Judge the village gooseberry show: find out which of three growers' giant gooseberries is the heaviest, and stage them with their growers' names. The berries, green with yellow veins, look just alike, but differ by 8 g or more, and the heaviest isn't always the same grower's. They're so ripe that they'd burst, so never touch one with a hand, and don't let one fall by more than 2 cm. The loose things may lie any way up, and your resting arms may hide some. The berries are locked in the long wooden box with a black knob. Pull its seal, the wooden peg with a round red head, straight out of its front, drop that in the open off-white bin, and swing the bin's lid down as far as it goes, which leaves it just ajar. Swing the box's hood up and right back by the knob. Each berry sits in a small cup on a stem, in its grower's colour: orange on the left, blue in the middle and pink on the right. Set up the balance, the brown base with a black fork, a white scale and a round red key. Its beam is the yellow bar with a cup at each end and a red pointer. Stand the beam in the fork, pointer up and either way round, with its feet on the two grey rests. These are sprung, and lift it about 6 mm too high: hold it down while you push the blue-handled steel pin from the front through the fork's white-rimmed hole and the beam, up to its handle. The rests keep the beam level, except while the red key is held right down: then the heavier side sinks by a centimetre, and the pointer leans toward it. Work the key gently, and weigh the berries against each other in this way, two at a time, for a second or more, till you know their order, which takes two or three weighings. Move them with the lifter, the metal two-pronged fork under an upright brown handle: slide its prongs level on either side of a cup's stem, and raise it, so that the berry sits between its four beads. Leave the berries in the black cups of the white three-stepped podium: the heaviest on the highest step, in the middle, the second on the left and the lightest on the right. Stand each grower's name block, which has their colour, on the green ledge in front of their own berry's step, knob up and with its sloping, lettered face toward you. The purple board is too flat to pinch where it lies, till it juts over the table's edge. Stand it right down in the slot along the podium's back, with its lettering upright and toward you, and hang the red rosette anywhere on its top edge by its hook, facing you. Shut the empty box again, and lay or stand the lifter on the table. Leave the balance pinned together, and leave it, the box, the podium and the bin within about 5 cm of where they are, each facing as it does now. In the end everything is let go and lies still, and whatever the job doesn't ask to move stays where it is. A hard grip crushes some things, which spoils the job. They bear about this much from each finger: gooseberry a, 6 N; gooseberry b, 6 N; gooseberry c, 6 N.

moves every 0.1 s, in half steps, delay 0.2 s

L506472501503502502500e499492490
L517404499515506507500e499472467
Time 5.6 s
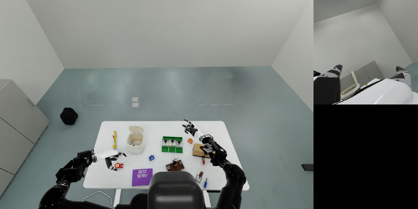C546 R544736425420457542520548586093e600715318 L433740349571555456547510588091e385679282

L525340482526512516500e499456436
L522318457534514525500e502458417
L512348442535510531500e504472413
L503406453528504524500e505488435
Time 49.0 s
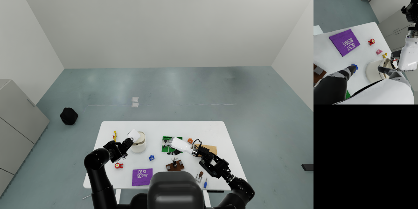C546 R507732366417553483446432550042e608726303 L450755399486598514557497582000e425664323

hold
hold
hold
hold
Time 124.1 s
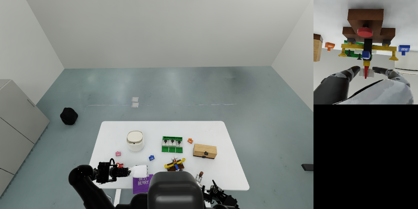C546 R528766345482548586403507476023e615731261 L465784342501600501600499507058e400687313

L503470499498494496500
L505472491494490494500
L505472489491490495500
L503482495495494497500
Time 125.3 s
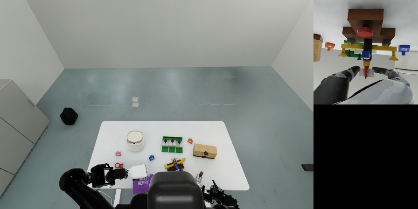C546 R528766345482548586403507476023e615731261 L468773335516597484594490531058e395682306

L502490478485482493500
L502490478485482493500
L504488474483480490500
L502492478485484491500
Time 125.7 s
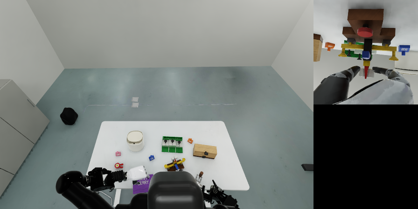C546 R528766345482548586403507476023e615731261 L469771330525594476589488545058e393681303

L501492479484482492495
L501490475482478491495
L501492479485484493500
L500492481484484492500
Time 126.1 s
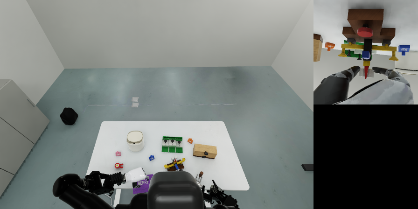C546 R528766345482548586403507476023e615731261 L470768325536588468579489560054e391681300

L500490477480478490500
L501492479485484493500
L500492481484484492495
L500492477478476489495
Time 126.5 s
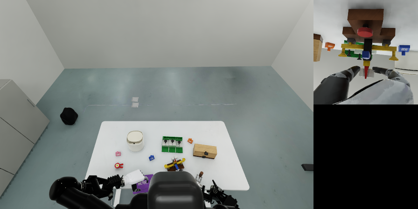C546 R528766345482548586403507476023e615731261 L470767321545581463571492570054e389680296

L499494483485484493500
L498496485485484493500
L499492478480478490500
L500492474474476489500
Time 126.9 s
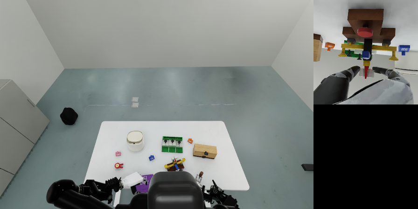C546 R528766345482548586403507476023e615731261 L470765318555573461560498580050e388680293

L499492476474474489500
L496496476476476490494
L497496477474474489494
L496496479474474489500
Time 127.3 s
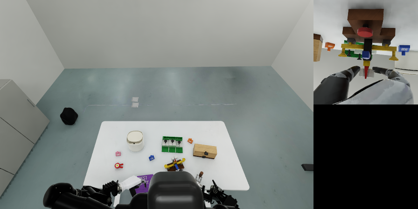C546 R528766345482548586403507476023e615731261 L469764313568561459545509589046e386680290

L496496479475476487500
L494498482475476487500
L494500482474474489500
L496502483474474489494
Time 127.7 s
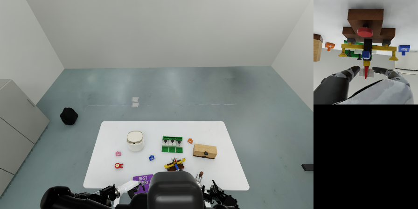C546 R528766345482548586403507476023e615731261 L469763310579549462531522593044e386680287

L496502483474476489494
L495504485474476489495
L494504487474476489500
L493508489474476489500e496508488
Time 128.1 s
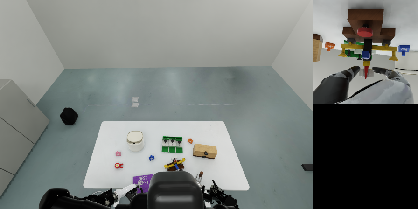C546 R528766345482548586403507476023e615731261 L467764307590533472514539591037e385680285

L492510490474474489500
L489514484471474489500
L492512490474476489500
L493512493475476487500
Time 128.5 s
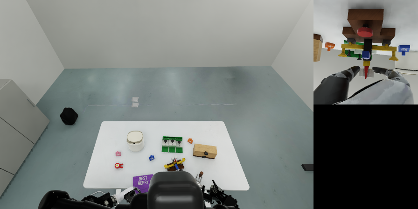C546 R528766345482548586403507476023e615731261 L466766305596521484502555583036e384682283

L494514494475476487500
L492516498475476487500
L492514498477476488500
L491516499477474488500
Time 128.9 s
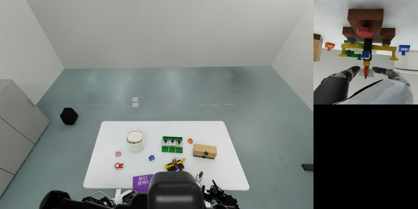C546 R528766345482548586403507476023e615731261 L464768304599510500493570571036e384684284

L492516502475474487500
L489518503475476487500
L490520505478476486500
L489522507480474487500
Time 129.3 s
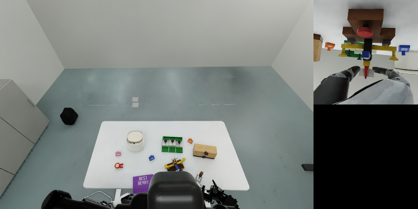C546 R528766345482548586403507476023e615731261 L461772305598503518488583555036e384687285

L490522505478474486500
L489522507478474486500
L488522509480474487500
L492514505488486493500e497512489
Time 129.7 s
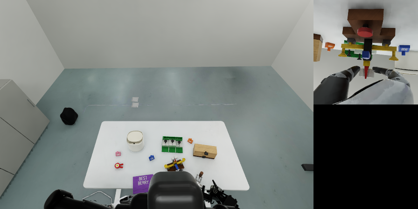C546 R528766345482548586403507476023e615731261 L458776307593498537487591538036e384690285

L492514505488486493500e498512487
L483524501480478490500
L488518504486484492500
L491516506490486494500
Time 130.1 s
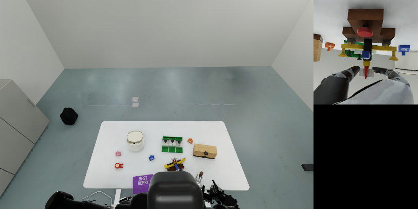C546 R528766345482548586403507476023e615731261 L456780308586497550489596526036e384693284

L490516508488484493500
L490516508488484493500
L494512506491488495500
L495510504493490496500
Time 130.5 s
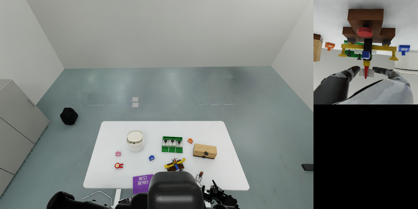C546 R528766345482548586403507476023e615731261 L454783310580497560491598517036e384695285

L491512506491490495500
L491512506493490493500e497508489
L493510507494490494500e498510487
L491514495490490496500
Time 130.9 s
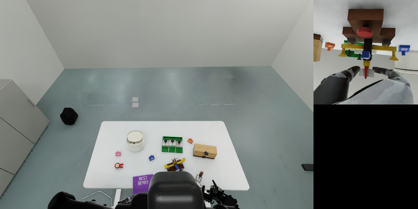C546 R528766345482548586403507476024e615731261 L453784312575496566494599512036e384697284

L494510501495492497500
L495508504495492497500
L495506504495494497500
L495506504497494498500
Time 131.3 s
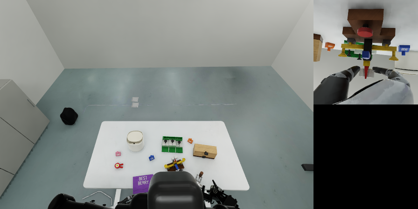C546 R528766345482548586403507476024e615731261 L451787312571499571496600506036e384698283

L494506506497494498500
L497506505497494498500
L497506505497494498500
L495506504498494496500
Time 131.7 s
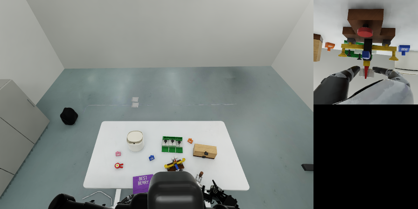C546 R528766345482548586403507476024e615731261 L450788312568500573497600503036e384699283

L495506504498494496500
L495508504497494498500
L498506503497494498500
L495506504497494498500
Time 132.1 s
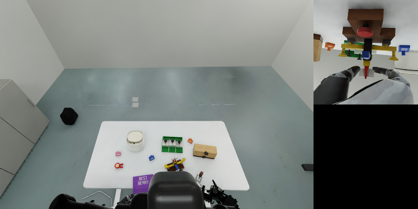C546 R528766345482548586403507476024e615731261 L449789313565500576499600501036e384700283

L498504503
hold
hold
hold
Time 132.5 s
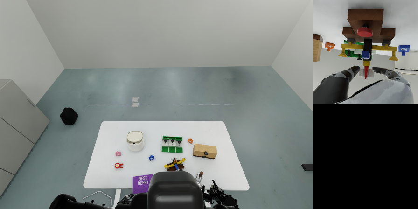C546 R528766345482548586403507476024e615731261 L448790313563501578500600499036e385700283

hold
L505500508
L511500516
L518498520
L520498521
L518498520
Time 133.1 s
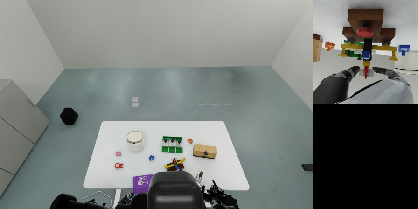C546 R528766345482548586403507476024e615731261 L450790316562501578499600499036e385701284

L513496513
L511496509
L508498510
L507498507501500498466
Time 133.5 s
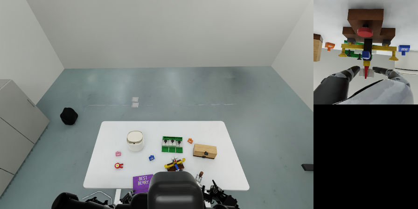C546 R528766345482548586403507476024e615731261 L452790318562501578500600499036e385702286

L505498503500500500466
L502500501500500500495
hold
hold
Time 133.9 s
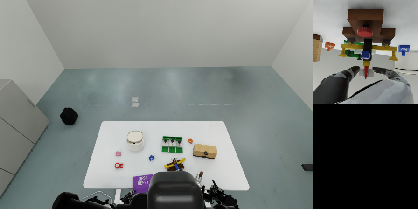C546 R528766345482548586403507476024e615731261 L453790319562501578500600499006e386702286

hold
L499490502
L499482502
L500474500
L500472500
L499470502
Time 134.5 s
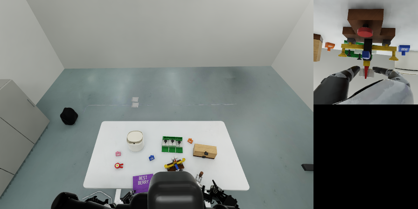C546 R528766345482548586403507476024e615731261 L453787319562501578500600499006e385700285

L499480502
L499482502
L500480500
L500486500
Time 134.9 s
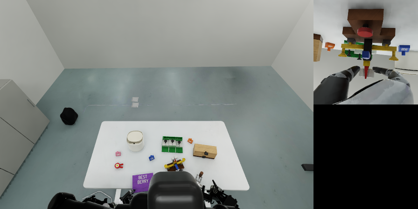C546 R528766345482548586403507476024e615731261 L453783319562501578500600499006e384696284

L499496502
hold
hold
L500486500
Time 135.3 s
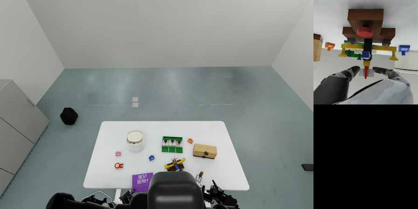C546 R528766345482548586403507476024e615731261 L453781319562501578500600499006e384694284

L500474500
L499470502
L499478502
L499476502
L501472503
